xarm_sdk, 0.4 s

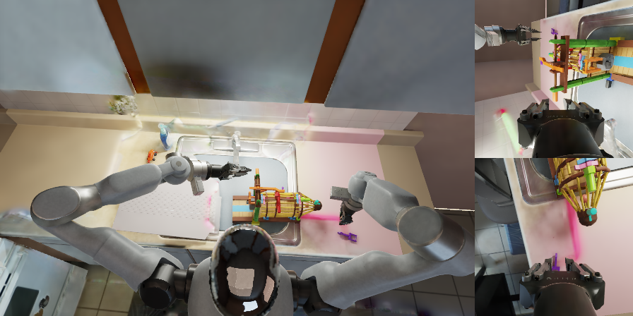R 302 -395 133, -3 -6 -100, 98 -19 -2, 27. L 428 -2 269, 28 -84 -47, -3 48 -87, 29. Camera -95 11 1228, 52 3 -85, 6 -100 1
right.set_servo_cartesian([302.5, -395.1, 132.7, -178.8, 3.9, 79.4])
right.set_gripper_position(222)
left.set_servo_cartesian([428.4, -2.4, 269.3, -118.3, 6.5, -164.7])
left.set_gripper_position(246)

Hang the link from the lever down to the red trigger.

right.set_servo_cartesian([290.8, -421.7, 101.6, -179.5, 6.2, 77.5])
right.set_gripper_position(223)
left.set_servo_cartesian([428.7, -2.7, 269.2, -118.4, 6.4, -164.8])
left.set_gripper_position(258)
